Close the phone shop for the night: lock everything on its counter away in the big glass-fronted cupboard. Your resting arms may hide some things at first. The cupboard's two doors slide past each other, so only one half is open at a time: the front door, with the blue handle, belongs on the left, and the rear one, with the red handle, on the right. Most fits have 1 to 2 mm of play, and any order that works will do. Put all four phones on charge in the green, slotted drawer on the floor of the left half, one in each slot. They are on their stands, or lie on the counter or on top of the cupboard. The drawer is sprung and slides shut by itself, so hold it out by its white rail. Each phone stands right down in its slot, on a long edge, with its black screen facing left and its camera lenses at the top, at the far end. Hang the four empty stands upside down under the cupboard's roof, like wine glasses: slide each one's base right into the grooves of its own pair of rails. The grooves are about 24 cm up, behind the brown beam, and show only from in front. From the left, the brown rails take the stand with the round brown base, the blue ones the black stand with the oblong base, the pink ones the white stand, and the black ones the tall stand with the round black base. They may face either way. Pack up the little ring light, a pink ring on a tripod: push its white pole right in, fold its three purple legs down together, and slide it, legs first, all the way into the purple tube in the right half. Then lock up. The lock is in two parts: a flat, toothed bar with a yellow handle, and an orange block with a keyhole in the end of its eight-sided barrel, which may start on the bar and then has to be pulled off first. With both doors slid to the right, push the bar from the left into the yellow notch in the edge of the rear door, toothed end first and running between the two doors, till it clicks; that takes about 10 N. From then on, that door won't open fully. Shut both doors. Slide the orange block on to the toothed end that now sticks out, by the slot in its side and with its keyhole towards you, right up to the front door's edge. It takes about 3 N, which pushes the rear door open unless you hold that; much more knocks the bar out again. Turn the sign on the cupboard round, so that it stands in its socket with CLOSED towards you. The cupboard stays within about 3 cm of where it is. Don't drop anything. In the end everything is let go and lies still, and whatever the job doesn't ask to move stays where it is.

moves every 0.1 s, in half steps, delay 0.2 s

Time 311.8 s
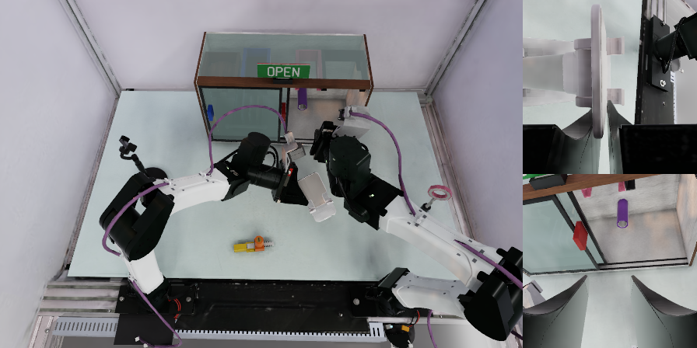C559 R533665379493512599596528503036 L524700353595530490510441420005

R463534401514454577500 L429374556541506445495
R465544417510456564500 L420390544539498456495
R470544432509460556500 L415412537532490469495
R469530461506468540500 L439442513521494481495
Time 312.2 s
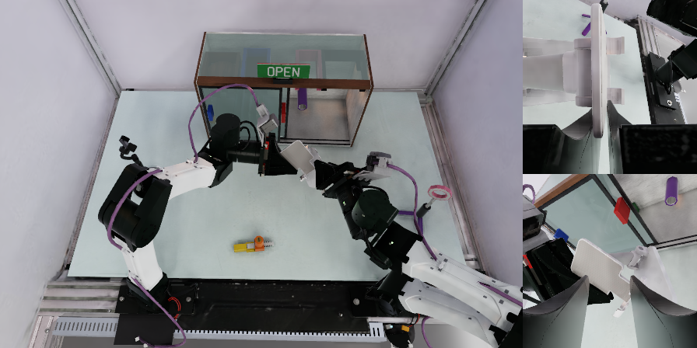C559 R531673362476498597578559521036 L516687369600506494498453412005

R468516485505474528500 L465460494513498488495
R468514518499484511500 L485474479508502491495
R473524542496494499500 L494486475
R482518535494496495500 L495490477
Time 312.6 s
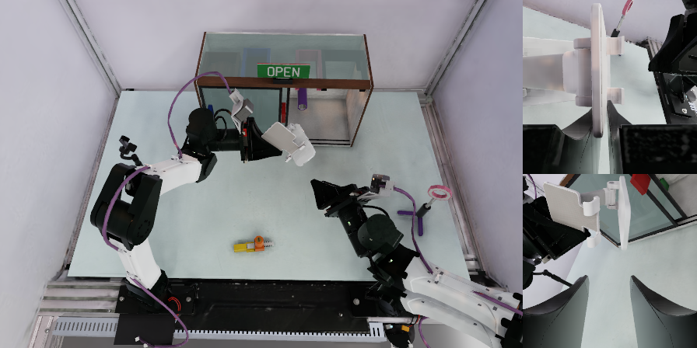C559 R529682356465492594564571529036 L507679376600496500499463407005

R482496516500494500500 L493490479
R484464501507492508500 L495490483
R487452498510492512500 L498492488
R485458498509492510500 L501496496
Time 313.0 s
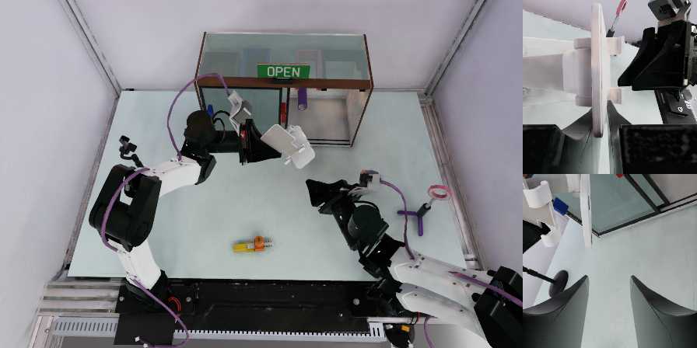C559 R528691362466502594569569523036 L506678374600495498497464407005

R485462498507492508500
R487464500507494508500 L502506499
R492470500506496506500 L502506499
R496484501 L501506502
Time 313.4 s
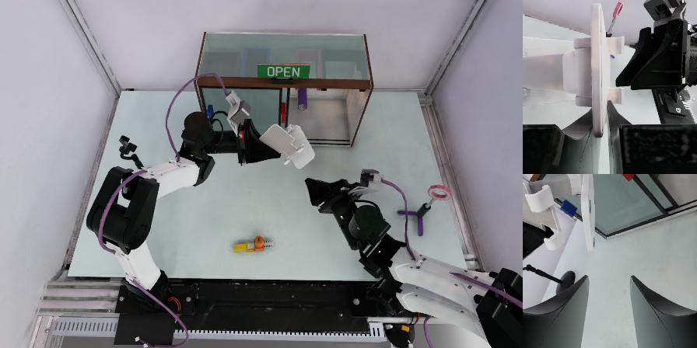C559 R527689361464499593566570526036 L506677373600494498496465406005

L501504502
hold
hold
hold
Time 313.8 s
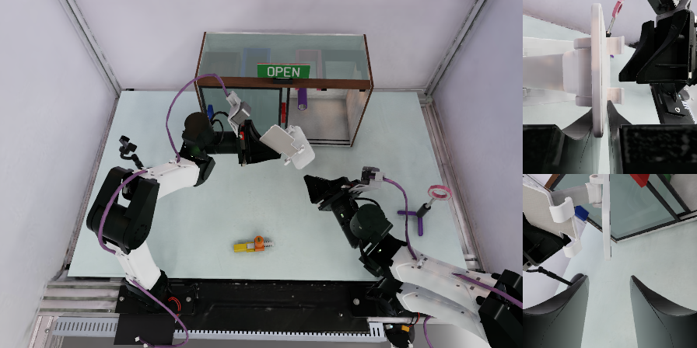C559 R526685361463496593564571529036 L506677372600494498496465407005

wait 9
R500494508
R499488517504500499500
R493488525
R487490527
R482494524
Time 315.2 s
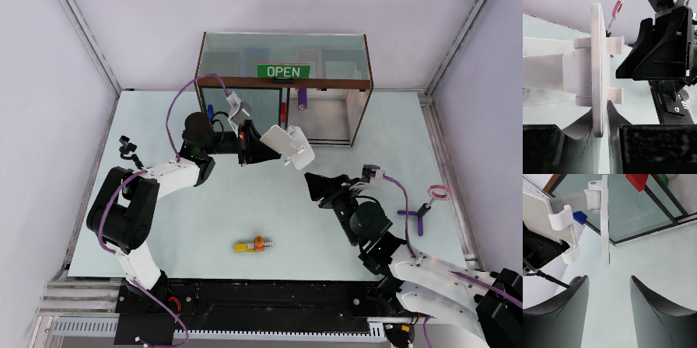C559 R526685363464496593565571528036 L506677372600495498496464407005

R483490520
R486490515
R487492512
R490492514
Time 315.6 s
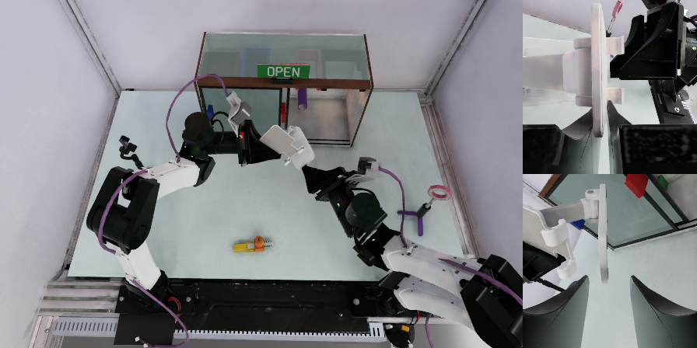C559 R525685368465496593565571528036 L506677372600495498496464407005

R490494514
R491494511
R491494505
R494496500
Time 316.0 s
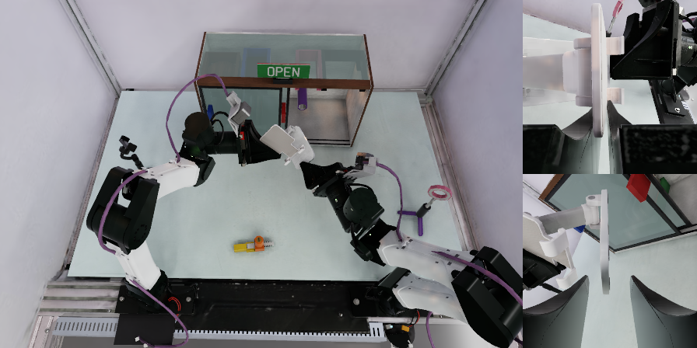C559 R524684371464496593565571528036 L506677372600495498496464407005

R495498497
R495500497
R495500497501498497464
R497500499501498497464
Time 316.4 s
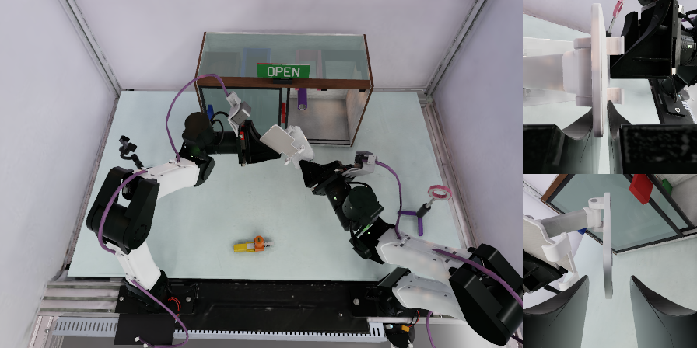C559 R523684371464495593564571529036 L506677373600495498496464407005

R497502499501498497478
R497500499501498497495
R497500499499498498495
R497500499499498498495
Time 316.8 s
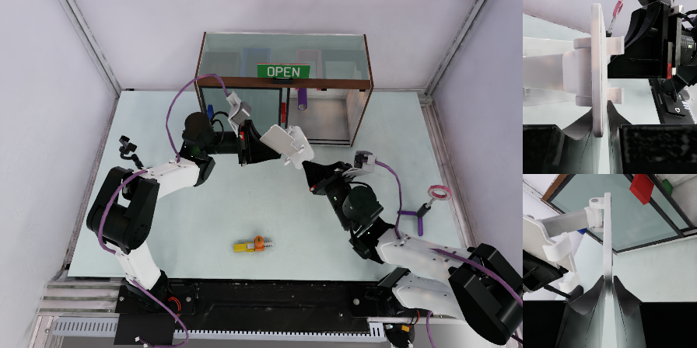C559 R523683371464495593565571529006 L506677373600495498496464407005

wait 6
R497500499499500498514
R499502498499500498513
R501502497500500500511
R504504499
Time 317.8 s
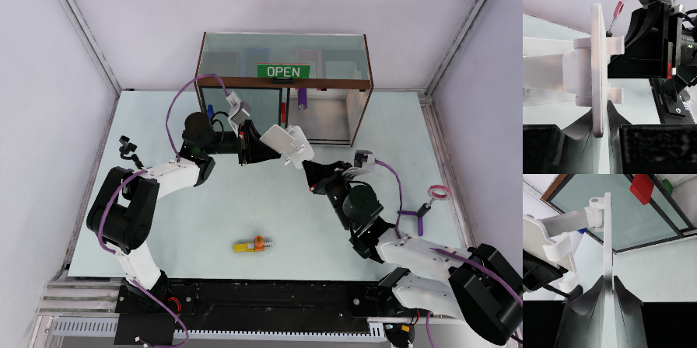C559 R523683371463495593565570530012 L506677373600494499497464407005

R506506500
R506506500
R504506505
R502506512
R500504513
R500504513
R499496509
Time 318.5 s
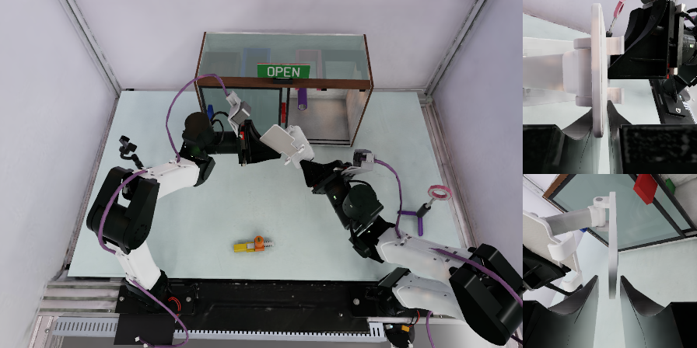C559 R522683371462495592566569531018 L506677373600495499497464407005

R500490508502502506482
R500490508502502506482
R500490508502502506490
R500492508501504504495
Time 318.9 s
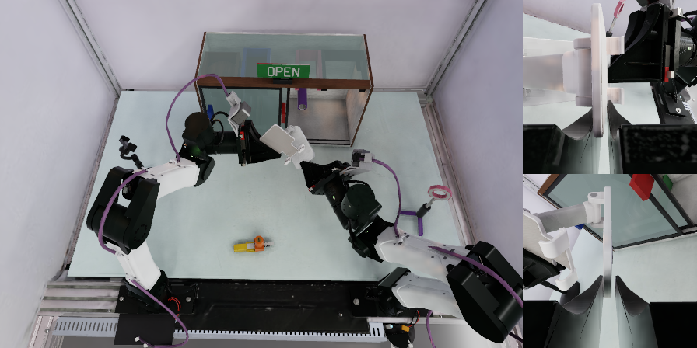C559 R522685372462496592566569530008 L506677373600495499497464407005

R502492506501502504495
R502492506503502501495
R501492504 L503498497
R501492504 L503498497
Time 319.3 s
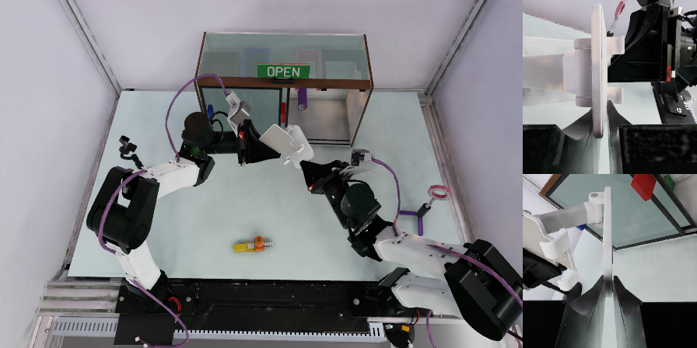C559 R522684372462496592565570530006 L506677373600495499497464407005

R503492503 L503498497
R503492501 L503498495
R503492501 L503498497
R503492501 L503498497
R503492501 L503498497
R503492501 L503498497
R503494501
R503494501
R503494501
R503494501
R503494501
R503494501
R503494501
R503496501
R501496502 L501502497498502501529
R500496500 L501500497498502501529
L499502498499502503525
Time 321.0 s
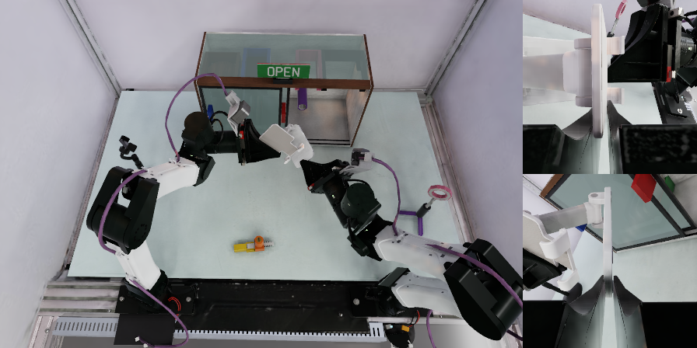C559 R522684372462496592565570530007 L506677373600494499497465407006

R494500495 L489502512
R494502494 L484504516498494501500
R494502494 L487504512
R494504494 L489504512
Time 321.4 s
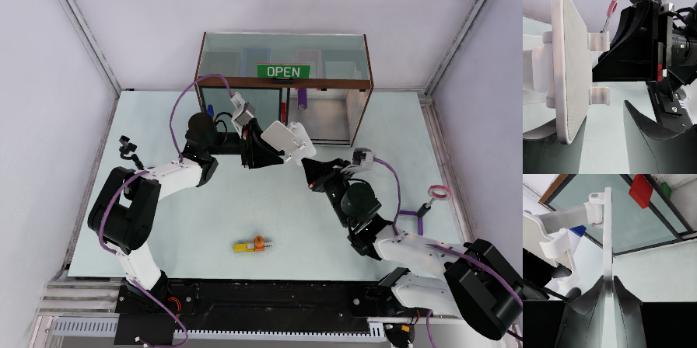C559 R523683373464495593566570529007 L508677371600495495494465407033

R494502495 L490504509
R496504495 L495504504
R496504495 L484500495500502500500
R496502495 L471498486502506499500
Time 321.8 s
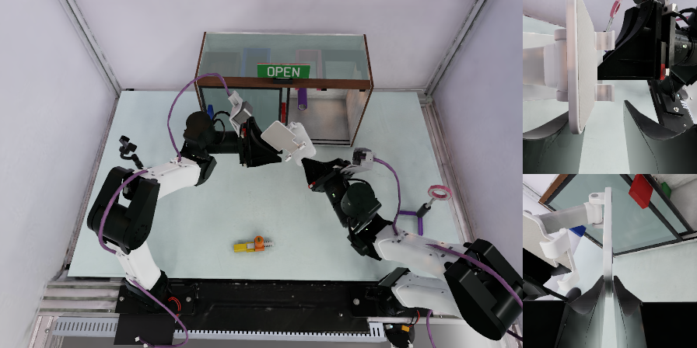C559 R523683373464495593566570529007 L507677372600495497495465407033

R497504497 L452498486504506499500
R499502498 L438496484506506498500
R499504498 L433494479504506499500
L434488477502506499500
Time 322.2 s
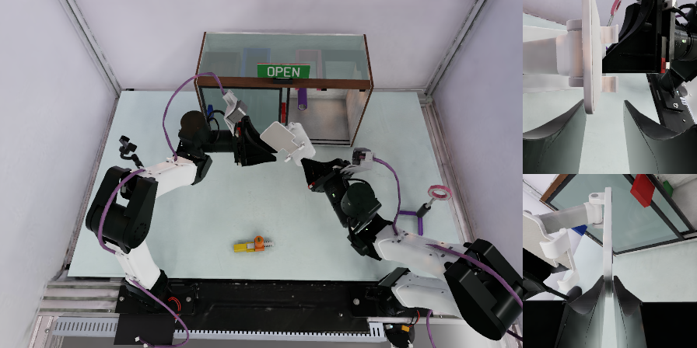C559 R522683373463495593565570530007 L502677373600495496495464407033

R507504510507508475495 L437476478500506500500
R515504522515518449495 L437470480496504501500
R518504530522524428495 L445460486492502502500
R518504536525526419495 L453456490487500504500
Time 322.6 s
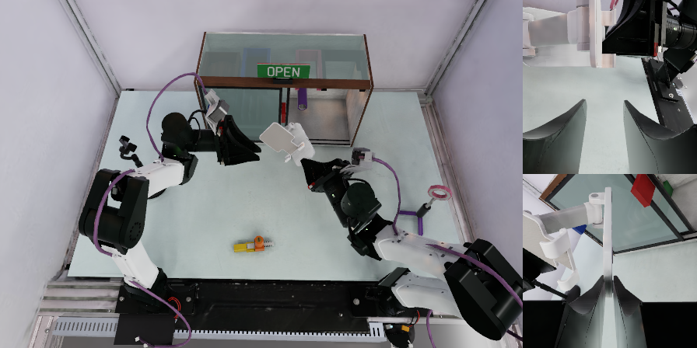C559 R523683373463495593568566531007 L492676373600495496495464407033

R518508536523526413495 L484438495492498502500
R523510535520526410495 L508422500498496501500
R524502530519526408495 L523410501
R524496528519526408495 L527408500500498500500
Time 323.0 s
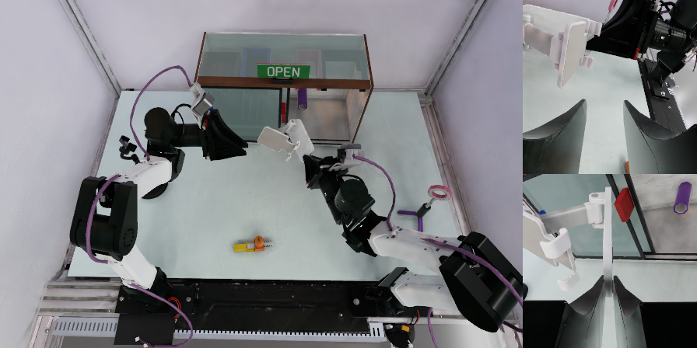C559 R524684377469495595589534531006 L485670373600496498496461408033

R523498526517526407495 L527406500
R524504522514528403495 L525404500494494500500
R525502519512528404495 L523410495497496499500
R524496516512526404495 L527418485502498499500
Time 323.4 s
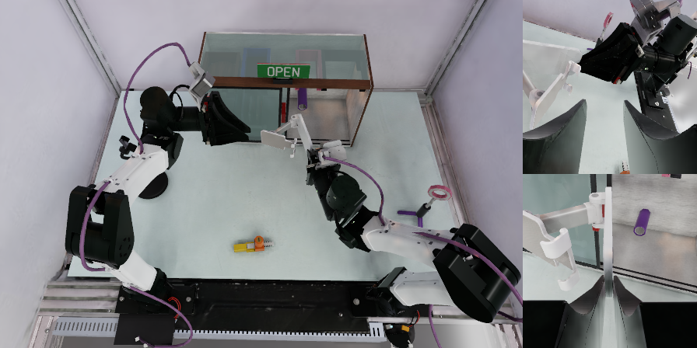C559 R526683380476495597597492524006 L487655374600496497496463407033

R523492514509526403495 L522446485
R523490512507526403495 L518472490
R518488509505526402495 L511490495
R514488506505524402495 L508494498
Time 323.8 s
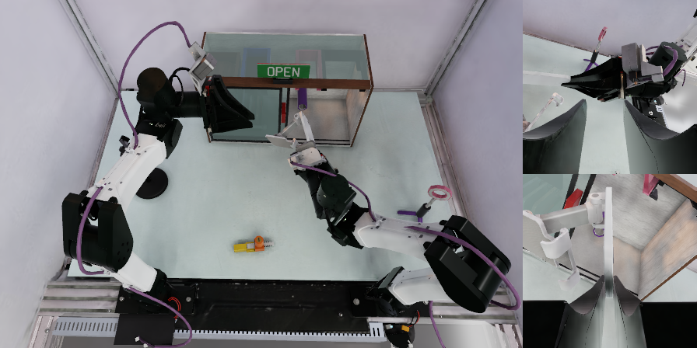C559 R528682382483496598586451513006 L490644373600495496495464407033

R512488505501524401495 L508492498
R509490503499524402495 L509490495
R505486503498522406495 L507488496
R501488502497522411495 L505488494
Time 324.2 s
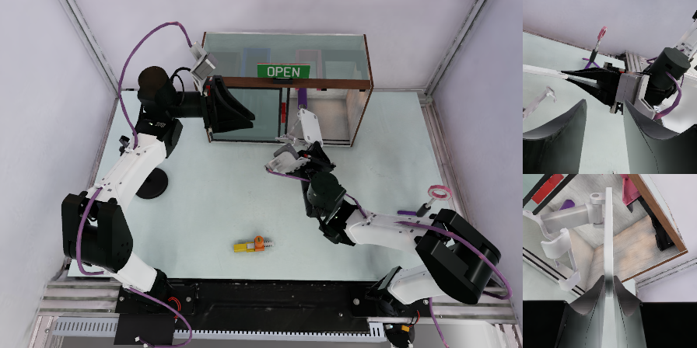C559 R528678383490497599559419504006 L490645373600496497496462408033

R499492504495520418495 L501490497
R498494507495518424495 L499494498
R490494516495510439495
R482494522497502451495
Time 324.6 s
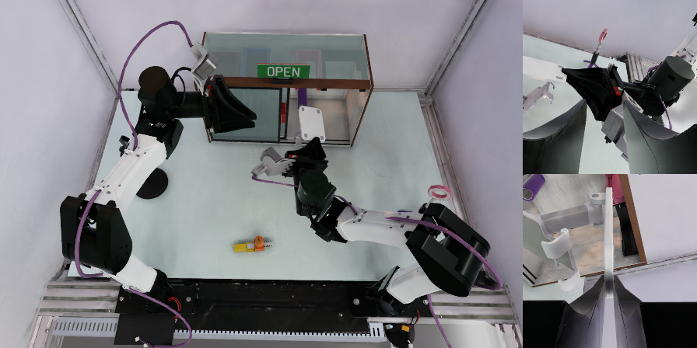C559 R528675383496498600525403499007 L491643373600495498497464407033

R484496536497500470495
R490502549496500480495
R502510554496504487494
R512520553493508490495
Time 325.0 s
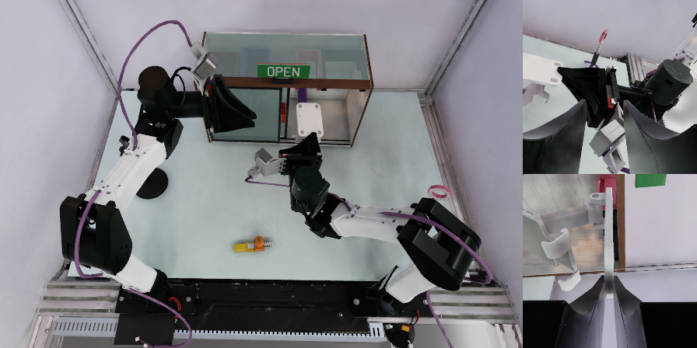C559 R526673386497498600505400498007 L491643373600495498497464407033

R507522536493506490495
R498516521494502494495
R495510512494500494495
R492508509496500495495
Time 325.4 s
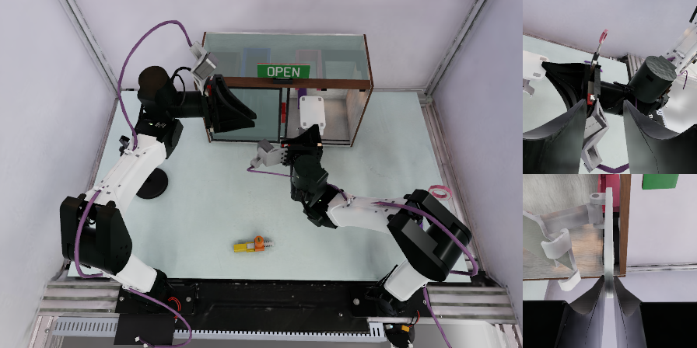C559 R528675392501498600502400498007 L491643373600495498497464407033

R494508508496500495495
R496510508496500495495
R496510508496500495495
R499508504496500495495
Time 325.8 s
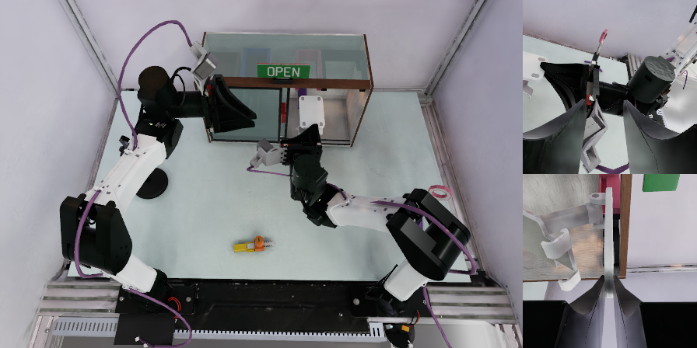C559 R527675393500498600502400498007 L491643373600495498497464407033

R501508504496502495495
R503506501
hold
hold
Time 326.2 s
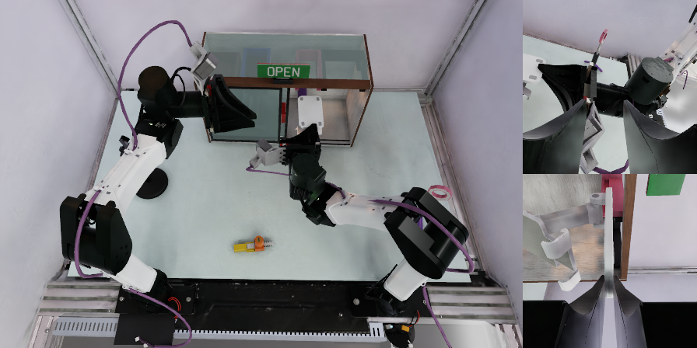C559 R527676394500500600500400500007 L491643373600495498497464407033

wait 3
R502500512501500502495
R500500521
R499502523501498502495
R496500522
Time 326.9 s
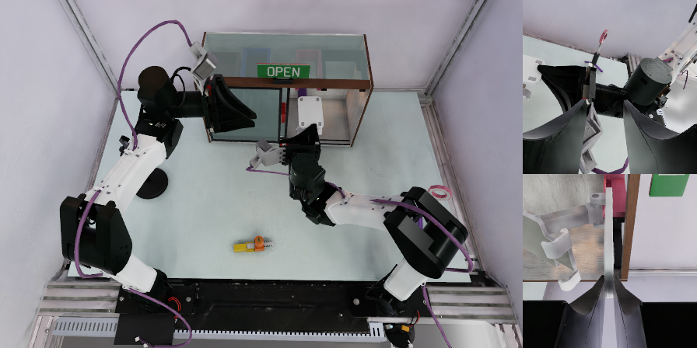C559 R527676394501500600499400500007 L491643373600495498497464407033

R493500519501494502495
R491498519501494504494
R492498515501494504495
R492498515501494504495
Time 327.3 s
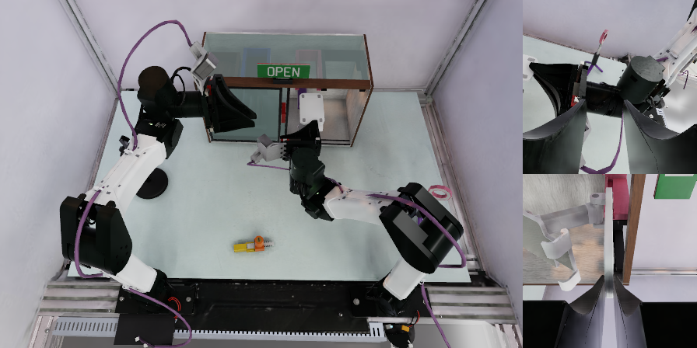C559 R528677398501501600499400501007 L491643373600495498497464407033

R492498515
R494498514
R495498510
R493498504
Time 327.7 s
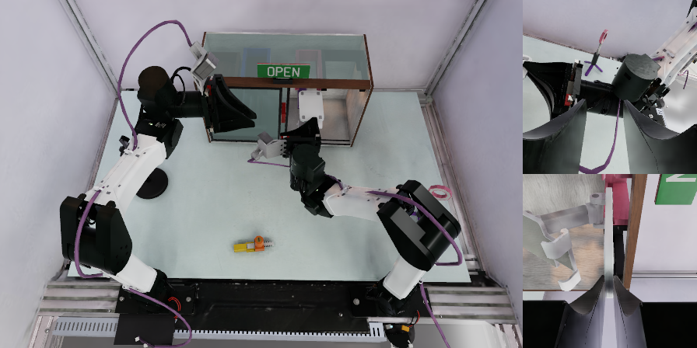C559 R528677400500501600499400501007 L491643373600495498497464407033

R492498502
R492498500
R494498500
hold
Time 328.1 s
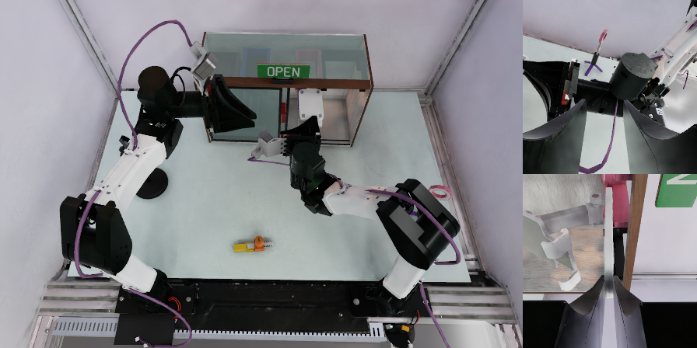C559 R528677401500500600499400500007 L491643373600495498496464407033

hold
hold
hold
hold
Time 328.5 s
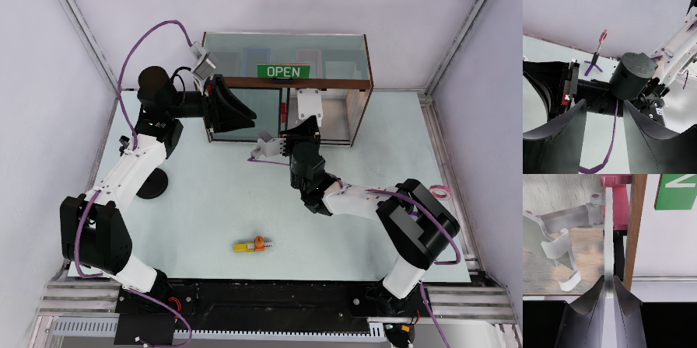C559 R527677401499500600500400500007 L491643373600495498496464407033

hold
R501498504
R501498510
R500498515
R499500517498502501495
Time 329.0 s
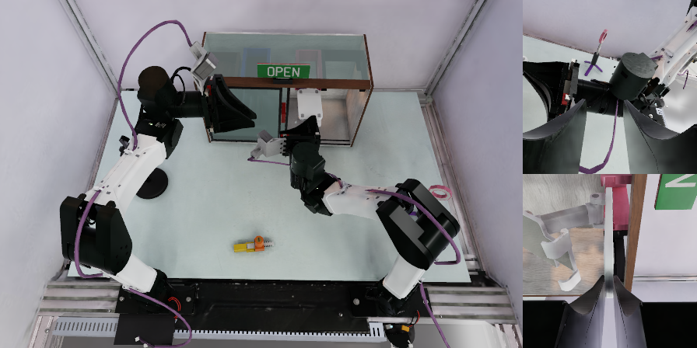C559 R527676401499500600501400500007 L491643373600495498496464407033

R504502520
R507504521
R507506517
R507506517
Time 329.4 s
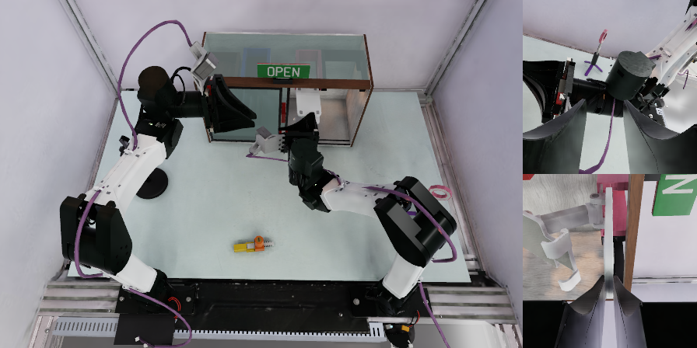C559 R526676404499500600502400500007 L491643373600495498496464407033

R505504515
R503502516
R503504518
R504502520
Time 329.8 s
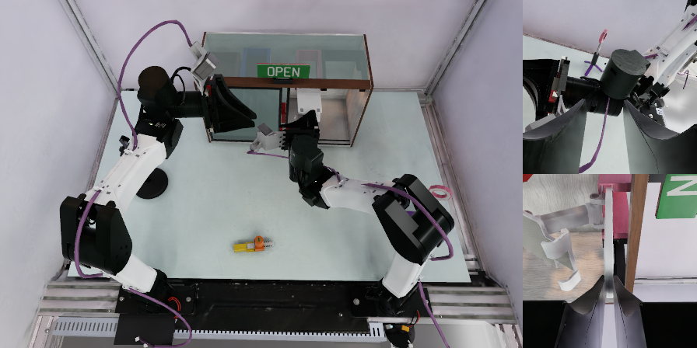C559 R527676406499501600502400501006 L491643373600495498496464407033

R504502520
R504502520
R504502520
R503504518
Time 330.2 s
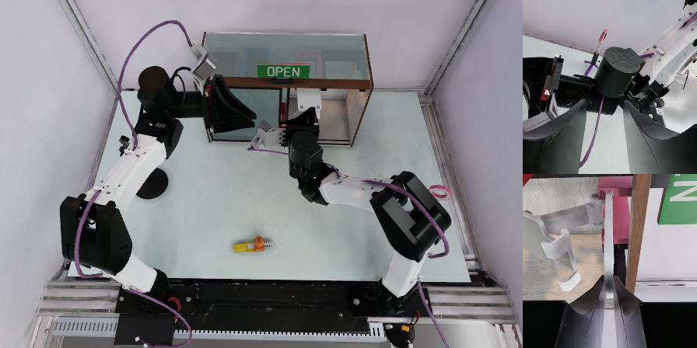C559 R527676409499501600502400501006 L491643373600495498496464407033

R503504518
R503504518
R503502518
R504502520
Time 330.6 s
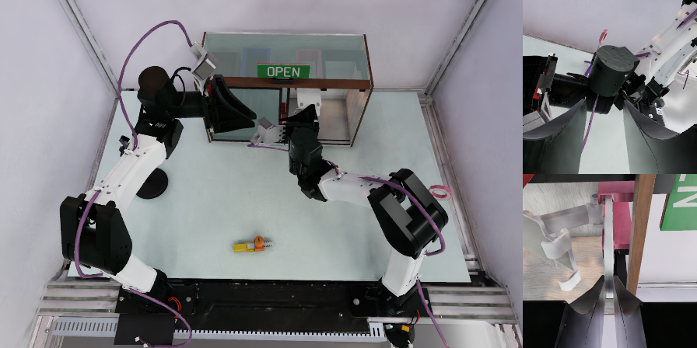C559 R527676411499501600502400501006 L491643373600495498496464407033

R504502520
R503502518
R503504518
R504504520
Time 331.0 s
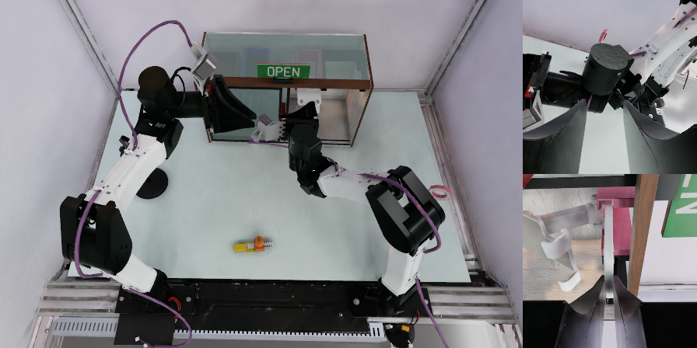C559 R527676414500501600502400501006 L491643373600495498496464407033

R503502518
R504502520
R504502520
R503502518
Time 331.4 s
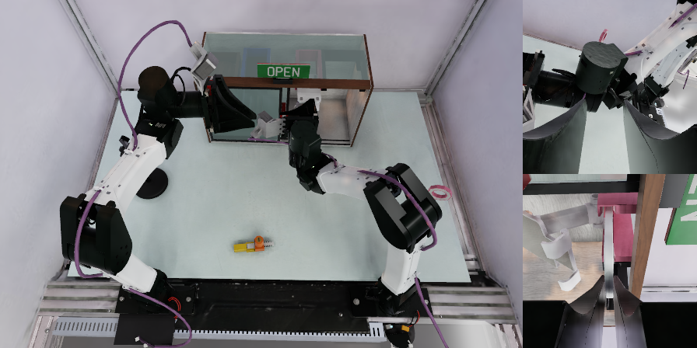C559 R527676416500501600502400501006 L491643373600495498496464407033

R503502518
R503504518
R503502518
R504502520
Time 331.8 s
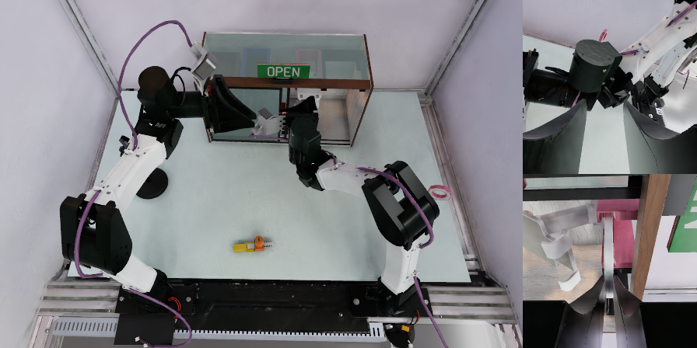C559 R527676419500501600502400501006 L491643373600495498496464407033

R505502522
R504502520
R505502522
R505502522
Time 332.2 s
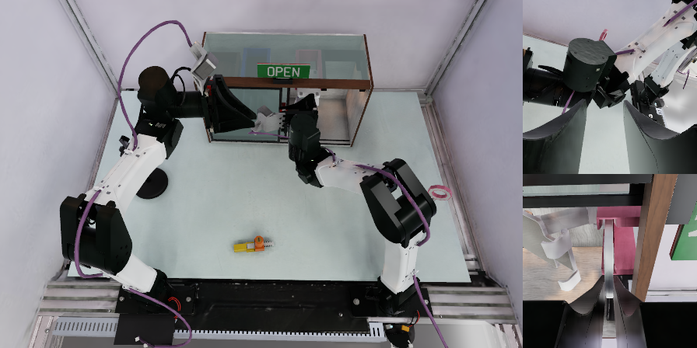C559 R527677421500501600502400501007 L491643373600495498496464407033

R505502522
R505502522
R505502522
R506502519
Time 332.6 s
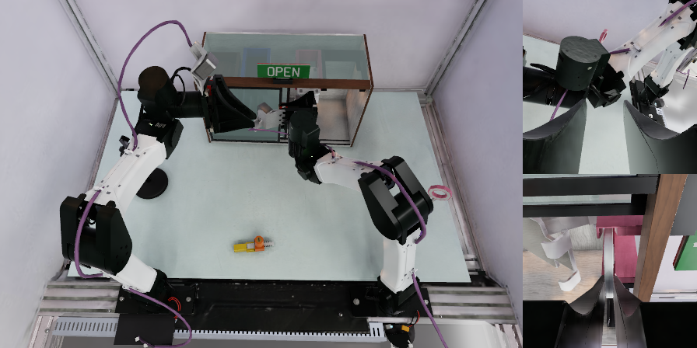C559 R527677424500501600502400501007 L491643373600495498496464407033

R504502520
R507502521
R507502521
R507504521
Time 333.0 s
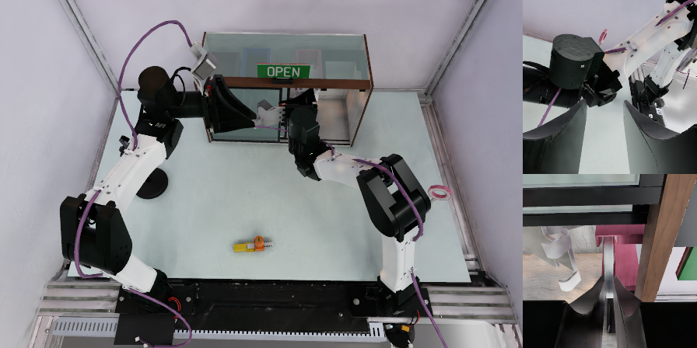C559 R527677426500501600502400501007 L491643373600495498496464407033

R507504521
R506504519
R507504521
R507502521
